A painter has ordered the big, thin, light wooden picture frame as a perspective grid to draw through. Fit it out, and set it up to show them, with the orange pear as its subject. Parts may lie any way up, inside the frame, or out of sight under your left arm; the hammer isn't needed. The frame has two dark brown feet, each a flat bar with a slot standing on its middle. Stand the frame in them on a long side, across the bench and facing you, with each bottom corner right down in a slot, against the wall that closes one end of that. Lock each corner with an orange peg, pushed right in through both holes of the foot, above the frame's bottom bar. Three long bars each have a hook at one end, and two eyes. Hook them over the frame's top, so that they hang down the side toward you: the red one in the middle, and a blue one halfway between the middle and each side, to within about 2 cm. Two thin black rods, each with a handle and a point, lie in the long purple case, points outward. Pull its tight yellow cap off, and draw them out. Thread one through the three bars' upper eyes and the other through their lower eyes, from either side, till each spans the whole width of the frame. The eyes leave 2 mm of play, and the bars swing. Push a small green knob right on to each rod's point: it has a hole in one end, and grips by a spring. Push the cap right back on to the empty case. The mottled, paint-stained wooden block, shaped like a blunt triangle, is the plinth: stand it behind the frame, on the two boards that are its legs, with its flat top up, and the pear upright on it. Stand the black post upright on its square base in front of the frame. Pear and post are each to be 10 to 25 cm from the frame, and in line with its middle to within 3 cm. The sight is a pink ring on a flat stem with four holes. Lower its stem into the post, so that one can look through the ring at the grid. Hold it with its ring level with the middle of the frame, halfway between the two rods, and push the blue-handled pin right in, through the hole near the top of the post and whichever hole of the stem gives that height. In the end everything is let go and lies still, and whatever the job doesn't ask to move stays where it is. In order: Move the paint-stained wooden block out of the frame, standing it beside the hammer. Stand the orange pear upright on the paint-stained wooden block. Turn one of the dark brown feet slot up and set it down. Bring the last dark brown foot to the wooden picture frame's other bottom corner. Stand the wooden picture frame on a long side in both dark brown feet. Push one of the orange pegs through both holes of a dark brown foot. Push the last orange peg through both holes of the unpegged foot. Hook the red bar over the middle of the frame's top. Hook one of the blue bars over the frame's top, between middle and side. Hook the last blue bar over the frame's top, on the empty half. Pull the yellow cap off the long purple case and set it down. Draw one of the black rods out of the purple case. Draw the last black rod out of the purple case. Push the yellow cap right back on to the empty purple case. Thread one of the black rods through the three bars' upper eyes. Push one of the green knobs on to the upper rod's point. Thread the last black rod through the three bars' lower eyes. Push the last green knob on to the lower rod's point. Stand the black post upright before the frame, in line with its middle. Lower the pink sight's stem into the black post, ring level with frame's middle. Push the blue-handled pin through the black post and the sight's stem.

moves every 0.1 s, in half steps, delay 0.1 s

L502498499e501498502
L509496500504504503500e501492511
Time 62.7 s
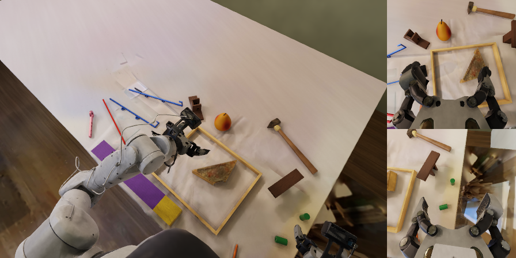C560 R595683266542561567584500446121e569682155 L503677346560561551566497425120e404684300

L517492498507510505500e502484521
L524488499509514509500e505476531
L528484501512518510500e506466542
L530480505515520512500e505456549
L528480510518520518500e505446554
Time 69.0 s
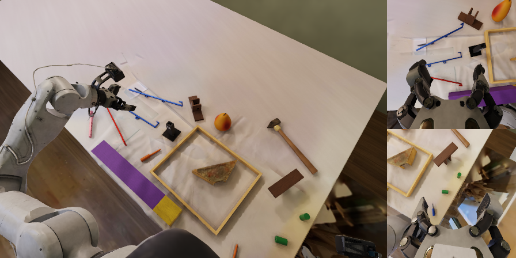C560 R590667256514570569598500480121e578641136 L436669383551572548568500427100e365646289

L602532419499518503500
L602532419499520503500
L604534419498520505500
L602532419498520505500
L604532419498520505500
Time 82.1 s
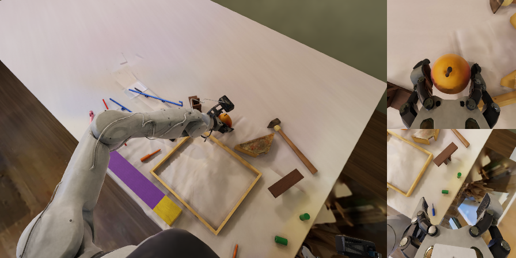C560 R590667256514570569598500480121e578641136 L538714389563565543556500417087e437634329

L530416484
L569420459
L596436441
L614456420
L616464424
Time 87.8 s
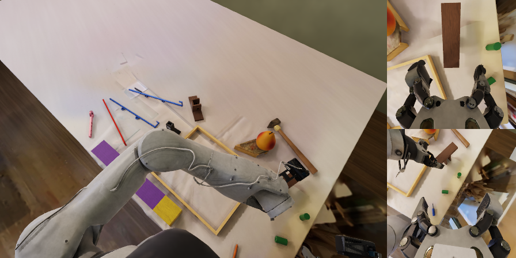C560 R590667256514570569598500480121e578641136 L578700305542586527553500415103e478621309

L501498497498500501460
L501498497498500501460
L502498499500500500472
L500500500500500500492
hold
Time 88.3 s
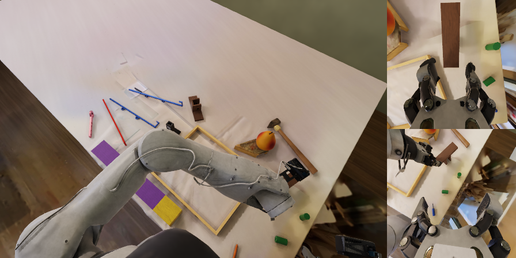C560 R590667256514570569598500480121e578641136 L578700305542587527553500415065e478622308

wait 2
L504512503
L509526504
L510538506
L510540506
L508536507
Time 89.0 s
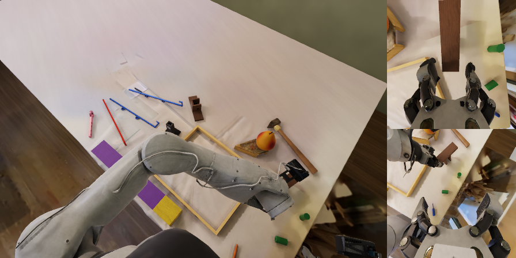C560 R590667256514570569598500480121e578641136 L580706306542587527553500415065e480625307

L507530505
L506522503e511502490
L505518502e509498491
L503506505
hold
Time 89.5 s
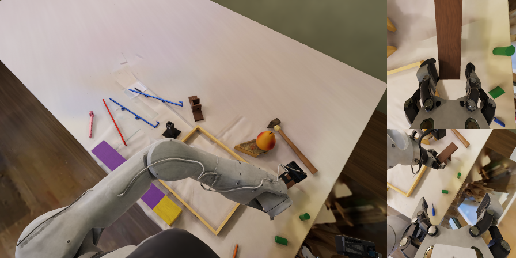C560 R590667256514570569598500480121e578641136 L581711307542587527553500415065e482627305

hold
hold
R500500500501498502460 L500500500498500501460
R500500500501498502460 L500500500498500501460
R502502499498500501460 L500500500500500500460
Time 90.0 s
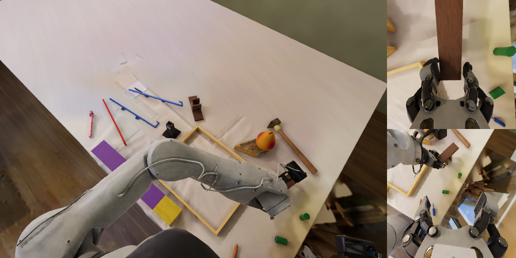C560 R590667256513570570598500481090e577640136 L581711307542587526553500415048e482627305

R500500500500500500474 L500500500500500500460
R499496503502500499486 L500500500500500500460
R499500498500500500495 L500500500500500500460
hold
hold
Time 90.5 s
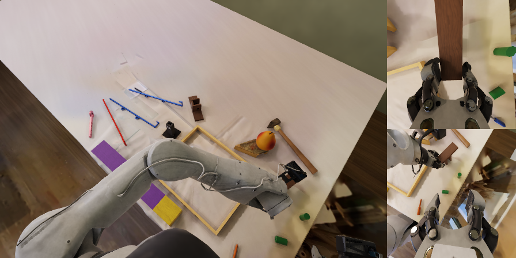C560 R590667256513570570598500481065e577640136 L581711307542587526553500415048e482627305

hold
L500480500
L500462500
R498494483505508504500 L497430495492502489490
R498488465510516506500 L491412487482506478490
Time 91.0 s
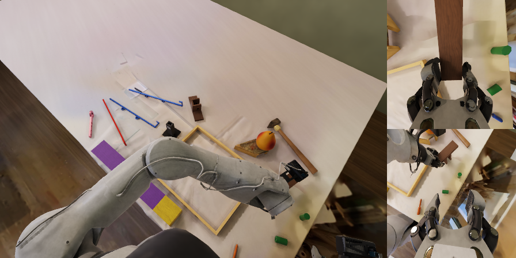C560 R589666256513569571598502480065e575637134 L580706306542587525553498415048e479625307

R502492436515528515500 L482422478467510463490
R496486423526536525500 L475440466455514453490
R497496463536524540500 L464462465451514453490
R488512511543508552500 L465468464450514452490
R491526543546498557500 L465474464450512452490
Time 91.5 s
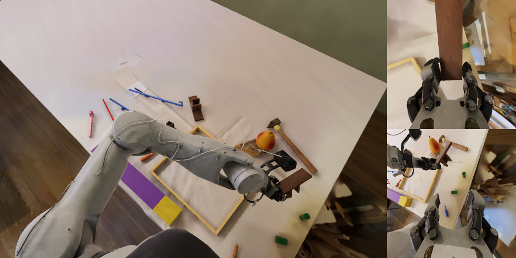C560 R586664248508550586587538469065e559616122 L575689298575565488531449420048e454630324

R489532557546490557500 L465478467451512453490
R490540566543486556500 L465478468452514455490
R490542571541486557500 L467478472454512454490
R489540574540484556500 L472482476458510459490
R491540573540484551500 L473486478461508464490
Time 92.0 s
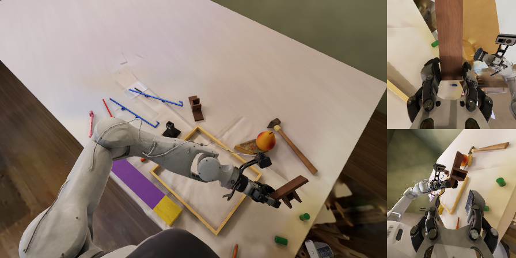C560 R582669264482513598562579501065e572633130 L568683290589523461497417445048e437645328

R490536566534486543500 L478486484469506471490
R489536562528488540500 L482490487475506477490
R489524557522492529500 L488490490481504481490
R490518555516494521500 L491490491485502485490
R492506540508496511500 L495494496492502493490
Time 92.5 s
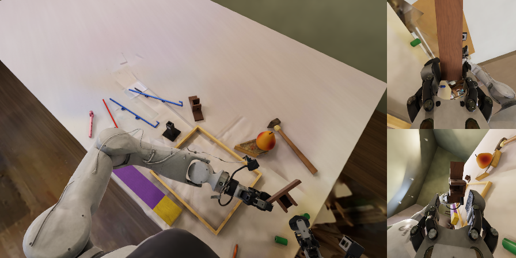C560 R579675281473477593529590531065e580658148 L562680286588491454474409467048e434656325

R494500528 L500496500
R498496514 L503494501
R501496506 L502492499
R504498503 L502492499
L500492500
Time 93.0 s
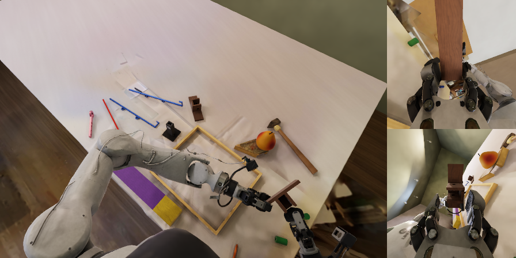C560 R578675284473475593527591532065e581663153 L562680286588490454473409468048e434657325

L499494498
hold
hold
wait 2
R495496516
R493492533499502503500
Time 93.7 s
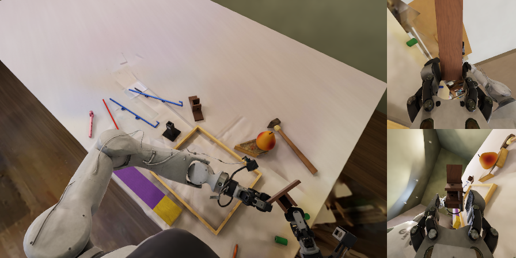C560 R578675285473476593528591531065e581663154 L562679286588490453472409468048e434657325

R489488540
R488488538499500503500
R492492529
R495492521
R499496512
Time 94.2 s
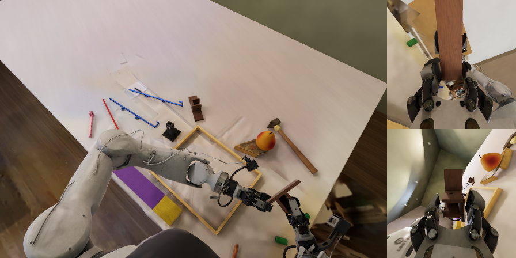C560 R576673293474476594526592531065e581666159 L562679286588490453472409468048e434657325

R500498504
hold
hold
hold
R497500499501500502460
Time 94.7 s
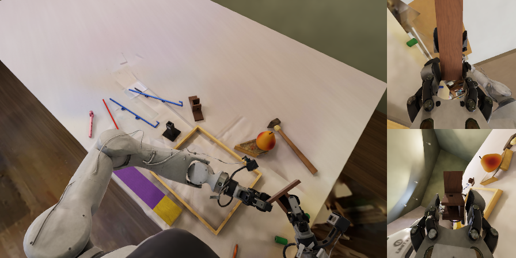C560 R576673294474476594526591531065e581667159 L562679286588490453472409468048e434657325

R497500499501500502460
R499500498499500503460
R497502499498500501460
R497502499500500500460
R498502501500500500460
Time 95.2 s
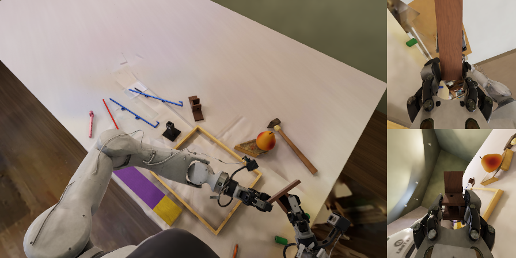C560 R576673294474476594526591531048e581667159 L562679286588489453472409469048e434657325

hold
hold
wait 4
L502502499500500500520
L502502499500500500520
L500500500500500500518
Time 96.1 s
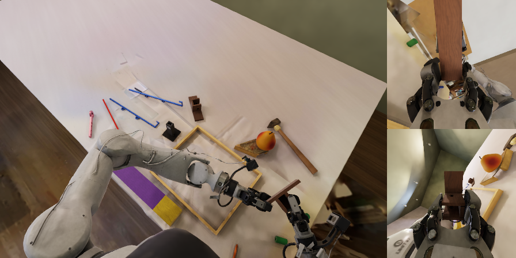C560 R575674294474477594526592530048e581667159 L563679286588489453472409468064e434657325

R504494498
R504494498
R504496498
R502496499
L484504508
L469506514
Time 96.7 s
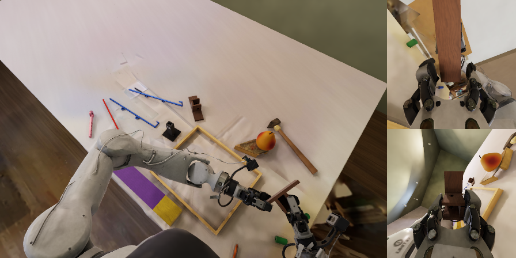C560 R575673294474476594526592531048e581667159 L562679286588489453472409468067e431655325

L442504528502500504500
L421500535505500504500
R505506504490500494490 L419456526518500522500
R506512508481500490490 L424418506531502538500
R511516512469500480490 L435374493541502540500
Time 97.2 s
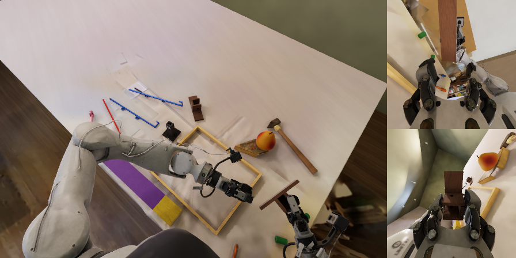C560 R576675295474482595528593526048e582665159 L546677292588506453485409460067e417647327

R514522518460502471490 L447370489545502542500
R518522518453502466490 L444374509548496536500
R516524518447500464490 L436382533552488531500
R519522519447500464490 L430398557553480529500
R517518523449500463490 L430406568555478523500
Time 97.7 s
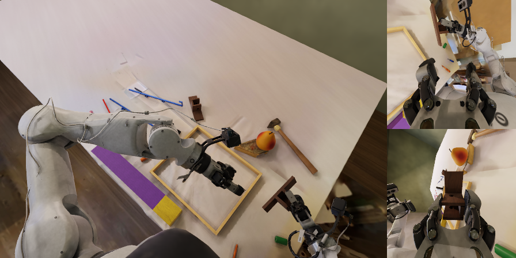C560 R581684298477530593552584485048e585658162 L529651297579555472521433428067e402623324

R517520523447500464490 L427420581556474520500
R517520523447500464490 L425426585554472517500
R517522525447500464490 L424434587553472515500
R517526525447502464490 L424440592551472516500
R519530524447502464490 L421454591548474513500
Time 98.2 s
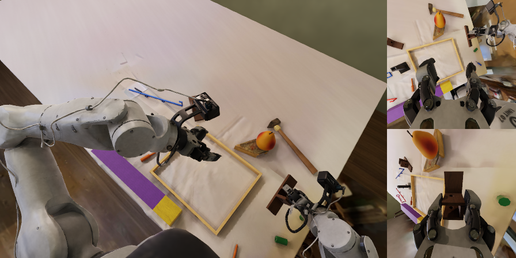C560 R586693303498579562575542449048e588649186 L508632322564572527552485416067e393614318

R519534524448500466490 L417462591545476513500
R520540521455500469490 L411482589536480513500
R521544518460502471490 L411494589531484511500
R515552508475502482490 L408518587522488507500
R509554504489502492490 L407532580514494506500
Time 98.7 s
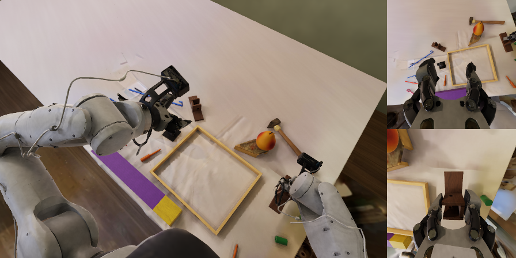C560 R589703307518593531580505441048e584640208 L488627343552564557564515425067e383618312

R508550498 L406554574505500504500
R501540497 L409568568496504502500
R501520497 L413582561487508498500
R501510497 L414588556483510498500
R504504498 L415596553480512497500
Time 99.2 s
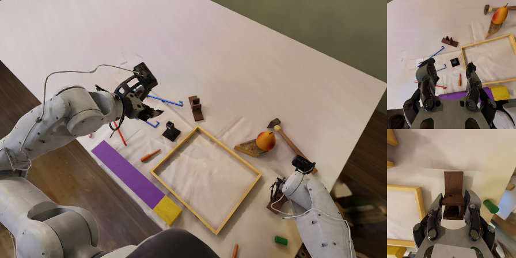C560 R590711307520594529580501440048e583643212 L466642360553564555560518422067e368636298

R504504498 L417596552479512495500e483544455
R504502498 L419592549478510498500e490532469
R504502498 L427584545482510496500
R501502497 L444564536487508496500
L456550528487504498500
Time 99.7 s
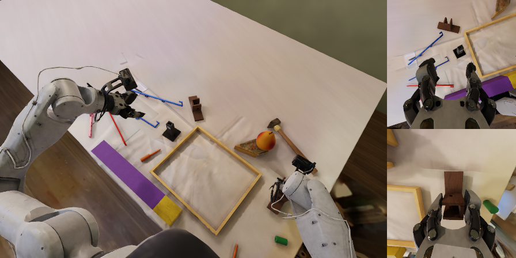C560 R590711307520594528580501440048e583643212 L445665373561570537549502413067e364644288

L478524514494502501500
L492510506
hold
hold
hold
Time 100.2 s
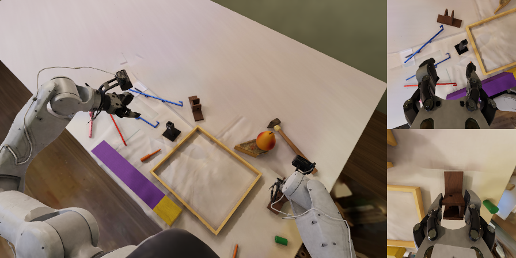C560 R590711307520594528580501440048e583643212 L443668375562571534549500413067e364644288

R501508502
R501514502500498500490
R501514502
R501510502
R501508502
R501506502
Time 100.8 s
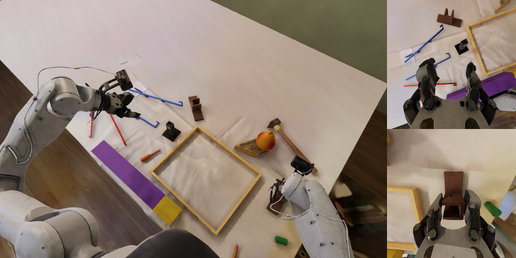C560 R590714307520594528580501440048e582644212 L443668375561571534549500413067e364644288

hold
hold
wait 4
R500502500500498500516
R500502500500498500516
R500500500500500500514
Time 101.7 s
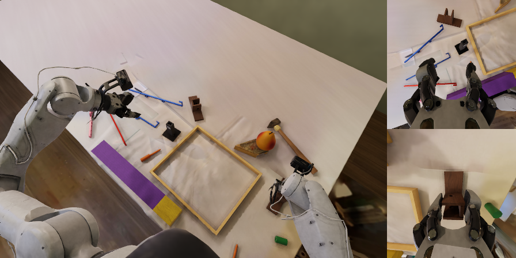C560 R590714307520594529581501441054e582644212 L443668375561571534549500413067e364644289

hold
hold
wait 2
R498480496 L521496498496500493500
R495462494 L542492498492500489500
R493428486 L574488500484498483500
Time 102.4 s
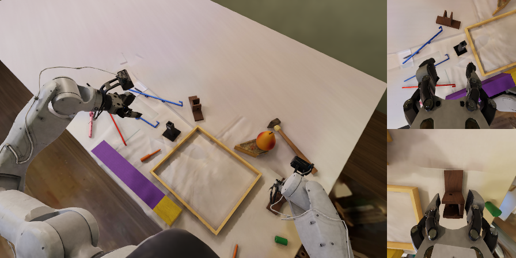C560 R590712306520594528581501441062e584642209 L447668374564569532548496413067e365642291

R489404479504498500500 L598484501481496476500
R493390452513490495500 L619484499477498474500
R496394423518482491500 L628484499474496471500
R502408400521476489500 L632488501472494472500
R502418391526472489500 L632496506473490474500
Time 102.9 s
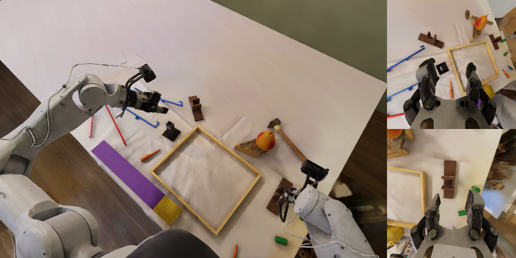C560 R588688292520590540587503451062e588635188 L478662374580556522547464419067e374632304

R506430382528472488500 L629516514473482478500
R507434379529472487500 L626532520470476482500
R507440384528474488500 L613558531470466491500
R505446389525478487500 L604576543470458500500
R505460414518484491500 L581596548477450508500
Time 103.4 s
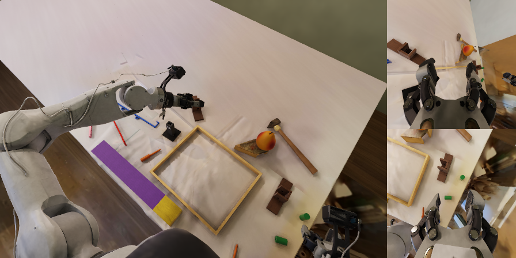C560 R590672263515574565597501475062e585636149 L509670382581549531558438447067e393620319

R505472436512488494500 L564606554483442516500
R504486469505494497500 L533606546492442524500
R502496490 L511600539503446532500
R497500499 L490582532512450536500
L485568524518452538500
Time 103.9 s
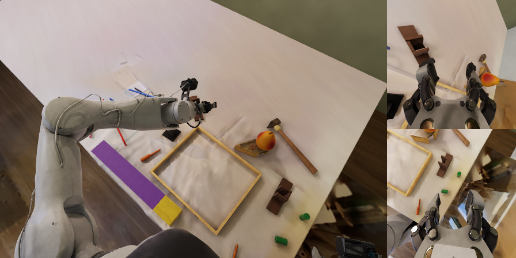C560 R590668255514571569598500480062e577637135 L515692395547562562585450484067e418620328

L481542512524456537500
L480526501528462540500
L480504492530468541500
L481490485533470541500e599514482
L481494494530474536500e596508477
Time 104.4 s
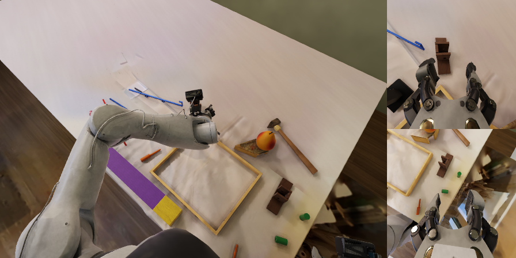C560 R590668255514571569598500481062e577637135 L507699397493549587598487515067e442629328

L481496510529480534500
L479516529517488520500
L485536537506496508500
L486532534e531504486
L491524523e533492485
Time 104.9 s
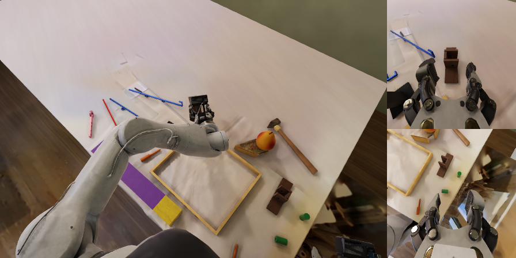C560 R590668255514571569598500481062e577637135 L504702402478535591597499523067e456633324

L498500514
L497496506
hold
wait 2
L498506510
L497516520
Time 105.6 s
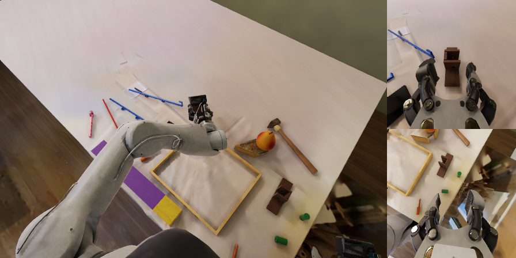C560 R590668255514571569598500481062e577637135 L503704405478534592597500523067e460634322

L492524527
L492528527e522518486
L492524524e524514485
L496516522
L493512517
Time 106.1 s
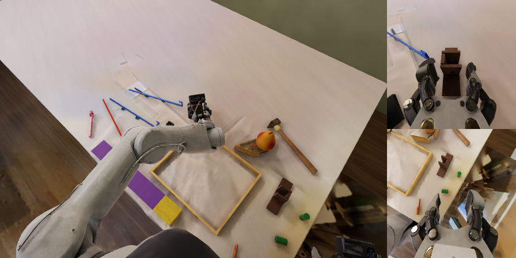C560 R590668255514571569598500481062e577637135 L502710411478534592597499523067e464637320

L495512512
L498508505
L498504501
Le507494496
Le507494496
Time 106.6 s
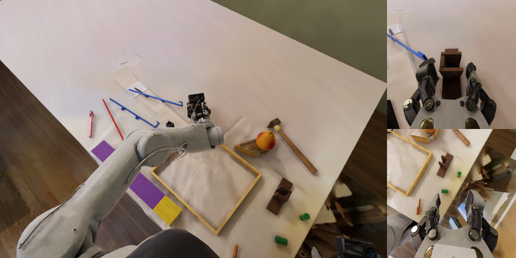C560 R590668255514571569598500481062e577637135 L501711412478534591597499524067e465639319

hold
hold
hold
hold
hold
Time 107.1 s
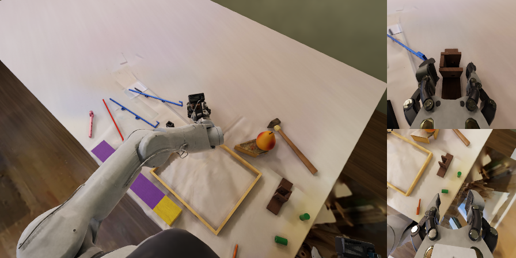C560 R590668255514571569598500481062e577637135 L501711413478534592597500523067e465639319

hold
hold
hold
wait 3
L500500500498500501460
L500500500498500501460
